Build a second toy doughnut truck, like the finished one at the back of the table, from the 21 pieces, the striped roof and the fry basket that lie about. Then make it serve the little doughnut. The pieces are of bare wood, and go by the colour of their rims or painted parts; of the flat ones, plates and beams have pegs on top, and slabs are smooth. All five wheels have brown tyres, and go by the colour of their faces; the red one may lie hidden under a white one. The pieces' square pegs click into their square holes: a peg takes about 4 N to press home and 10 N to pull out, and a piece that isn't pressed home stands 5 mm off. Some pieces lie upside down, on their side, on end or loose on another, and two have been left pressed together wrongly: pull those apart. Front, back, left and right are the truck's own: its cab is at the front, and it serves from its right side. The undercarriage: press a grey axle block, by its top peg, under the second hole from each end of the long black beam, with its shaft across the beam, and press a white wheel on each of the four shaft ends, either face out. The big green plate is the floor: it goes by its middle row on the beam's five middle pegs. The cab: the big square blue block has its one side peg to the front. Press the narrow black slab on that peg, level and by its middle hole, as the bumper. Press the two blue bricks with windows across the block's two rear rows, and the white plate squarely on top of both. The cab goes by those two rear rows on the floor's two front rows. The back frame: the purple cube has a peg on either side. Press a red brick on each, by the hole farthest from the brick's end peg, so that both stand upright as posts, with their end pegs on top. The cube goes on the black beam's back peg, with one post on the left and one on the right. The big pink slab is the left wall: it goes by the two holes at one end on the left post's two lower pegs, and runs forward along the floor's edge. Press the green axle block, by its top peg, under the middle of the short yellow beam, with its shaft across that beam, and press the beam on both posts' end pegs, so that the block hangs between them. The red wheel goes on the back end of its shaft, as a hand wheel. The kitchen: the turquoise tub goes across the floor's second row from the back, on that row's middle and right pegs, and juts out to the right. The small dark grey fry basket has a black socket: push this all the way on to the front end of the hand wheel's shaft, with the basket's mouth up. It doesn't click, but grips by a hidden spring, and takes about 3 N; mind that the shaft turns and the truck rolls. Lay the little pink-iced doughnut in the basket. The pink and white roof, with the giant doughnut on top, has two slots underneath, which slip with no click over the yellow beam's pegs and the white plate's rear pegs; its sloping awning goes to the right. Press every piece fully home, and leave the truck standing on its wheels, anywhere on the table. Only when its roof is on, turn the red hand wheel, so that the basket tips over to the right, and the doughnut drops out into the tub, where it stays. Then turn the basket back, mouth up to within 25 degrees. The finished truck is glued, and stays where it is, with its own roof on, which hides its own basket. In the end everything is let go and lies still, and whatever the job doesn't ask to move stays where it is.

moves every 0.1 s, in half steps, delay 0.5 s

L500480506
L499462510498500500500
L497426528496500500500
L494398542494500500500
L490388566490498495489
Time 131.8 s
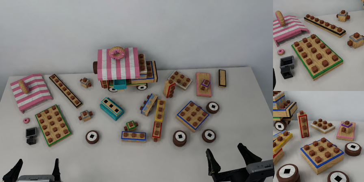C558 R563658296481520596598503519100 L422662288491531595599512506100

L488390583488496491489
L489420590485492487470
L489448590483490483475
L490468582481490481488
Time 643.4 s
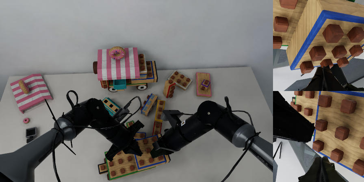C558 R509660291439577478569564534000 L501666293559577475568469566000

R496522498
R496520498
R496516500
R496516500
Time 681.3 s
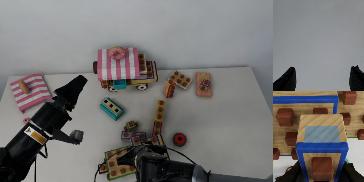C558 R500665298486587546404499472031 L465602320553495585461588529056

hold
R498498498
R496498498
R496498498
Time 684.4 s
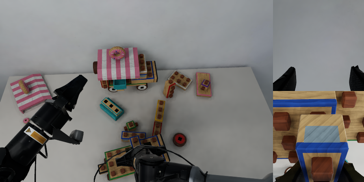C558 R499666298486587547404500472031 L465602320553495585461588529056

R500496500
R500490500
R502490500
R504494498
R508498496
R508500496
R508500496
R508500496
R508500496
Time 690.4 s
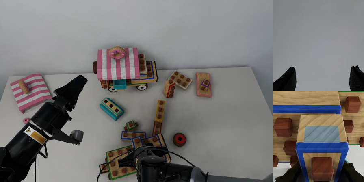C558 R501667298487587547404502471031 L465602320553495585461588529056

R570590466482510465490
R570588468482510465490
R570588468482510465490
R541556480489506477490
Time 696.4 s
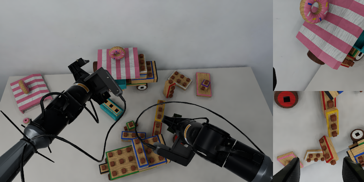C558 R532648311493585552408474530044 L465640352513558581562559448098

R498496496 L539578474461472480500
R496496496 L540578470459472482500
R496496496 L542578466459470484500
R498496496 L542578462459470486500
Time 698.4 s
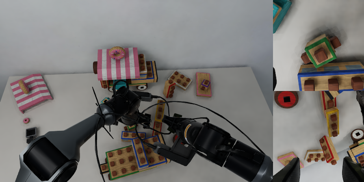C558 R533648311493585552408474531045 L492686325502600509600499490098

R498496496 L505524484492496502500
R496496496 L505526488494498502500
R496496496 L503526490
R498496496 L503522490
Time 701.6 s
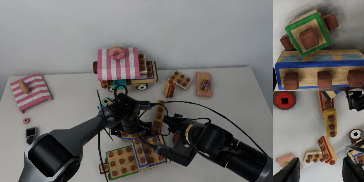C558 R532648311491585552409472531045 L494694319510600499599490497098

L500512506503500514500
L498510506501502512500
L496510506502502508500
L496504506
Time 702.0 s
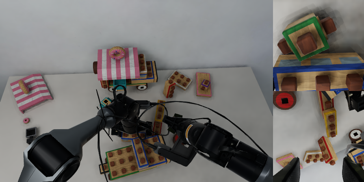C558 R532648311491585552409472530045 L495695319510600499599490497098

L496504506
L496506506502502504500
L496508504
L496508504502502506500
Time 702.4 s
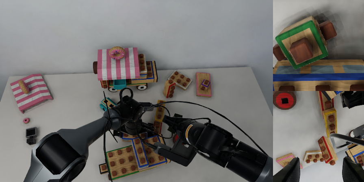C558 R532648311491585552409472530045 L495698320504600501600496496098

L498506506
L498506506
L498500506
L500496508
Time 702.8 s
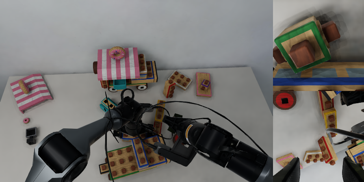C558 R532648311491585552409472530045 L495699319503600500600497496098

L500498508
L500496508
L500496508
L500498508
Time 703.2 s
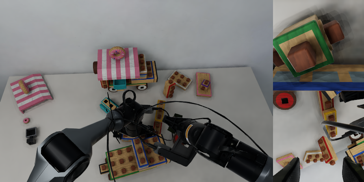C558 R532648311491585552409472530045 L494701319501600500600499496098

L500496508
L500496508
L500496508
L500496508
L500496508
L500496506
L500496504
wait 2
L500498502500500500460
L500498502500500500460
L500498502500500500460
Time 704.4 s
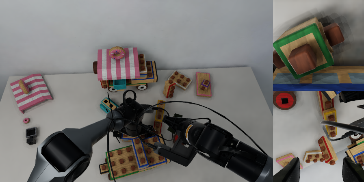C558 R532648311491585552409472530045 L494701320501600500600499496098

L500498502500500500460
L500498502500500500460
L498490500
L496482498
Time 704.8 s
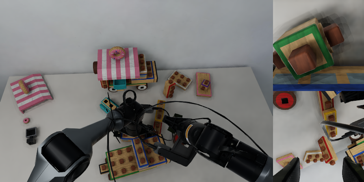C558 R532648311491585552409472530045 L494701320501600501600499496095

L494458504
L493432510504500498490
L480400529510504493490
L469384546515506489490
L445406551514514493490
L427432546510520499490
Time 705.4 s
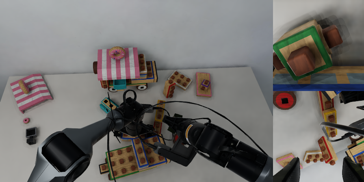C558 R532648311491585552409472530045 L494699320501600501600499495095

L418456536506526502490
L412474527504528504490
L409482521502530506490
L405490515500532506490
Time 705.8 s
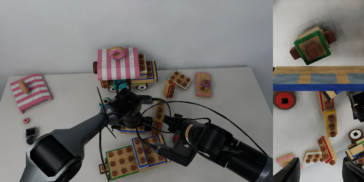C558 R532648311491585552409472530045 L491685326505600507600495493095

L434492506500524504490
L434498500500522504490
L428502498498522504490
L416506500498528504490
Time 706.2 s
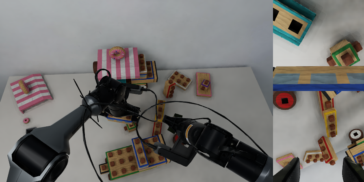C558 R532648311491585552409472530045 L478680333505599510598497479095

L418524496496522504490
L430542490494516502490
L447550485494512502490
L459556484494508500490
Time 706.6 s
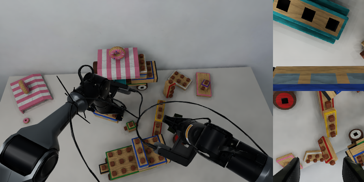C558 R532648311491585552409472530045 L465681334502600507593500464095

L469564484492504500490
L479564487494502500490
L488558491
L494544494
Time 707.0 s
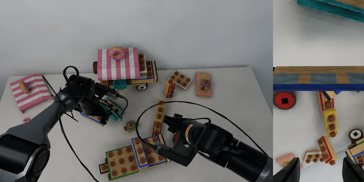C558 R532648311491585552409472530045 L454686333501600504590501456095

L496532496
L498524496
L498520496
L498514496
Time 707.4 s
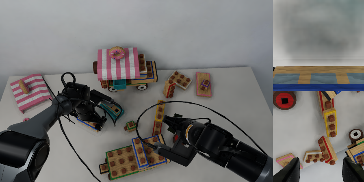C558 R532648311491585552409472530045 L450696331500600501589501454095

L496510494
L496506494
L496506494
L498506494498498498514
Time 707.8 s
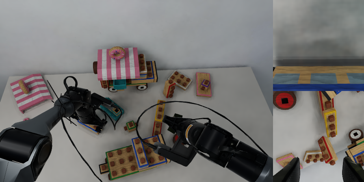C558 R532648311491585552409472530045 L450699332500600502589501454095

L496506494498498498505
L496506492
L496506494
L496506494
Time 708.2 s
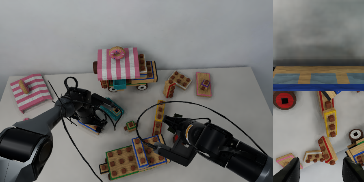C558 R532648311491585552409472530045 L450700332500600502589501454095

L496506494
L498498492
L498490492
L498478494
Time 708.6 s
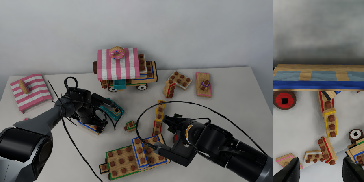C558 R532648311491585552409472530045 L450700332500600502589501454099

L496464494
L498458496
L498456498
L500462498
L498470498
L498478498
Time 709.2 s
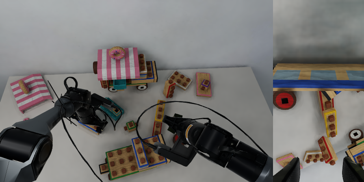C558 R532648311491585552409472530045 L450698331500600501589501454099

L498482500
L500486500
L500486500
L500486498
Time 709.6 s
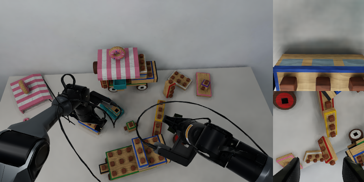C558 R532648311491585552409472530045 L450695331500600501589501454099

L500488500
L500486500
L500488498
L500488498
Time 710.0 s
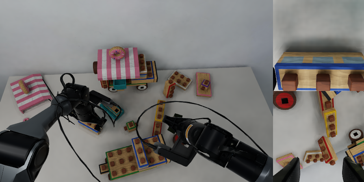C558 R532648311491585552409472530045 L450694331500600501589501454099

L500488498
L500488498
L500488498
L500490498
L498494500
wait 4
L502496500506502494500
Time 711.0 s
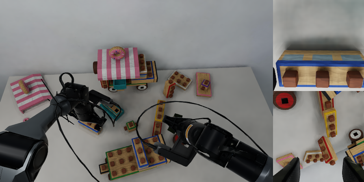C558 R532648311491585552409472530045 L450693331500600501589500454099

L502494498513502491500
L500488498523502485500
L500486498531500482500
L500492502533500484500
L500498504531500488500
L500508506520500493500
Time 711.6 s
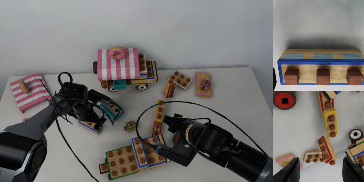C558 R532648311491585552409472530045 L450691331503600503589499454099

L500516508510500497500
L500518506
L500516504
L498516500
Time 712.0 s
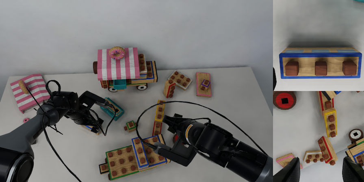C558 R532648311491585552409472530045 L450689330512598519588498453099

L498516498
L498518496
L498516496
L498516498
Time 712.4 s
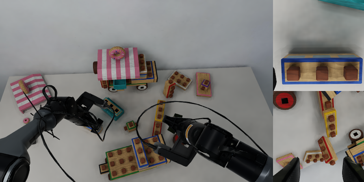C558 R532648311491585552409472530045 L450689332514596524588499453099

L498516498
L498516498
L498516498
L498516498
L498516498
L498514496
L498510498
L500504498
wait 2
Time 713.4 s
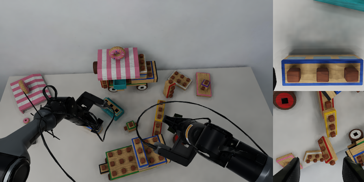C558 R532648311491585552409472530045 L450690332514596524588499453099

L500496498502498502500
L498490498502498504500
L502490498507496512500
L504490500513494519500
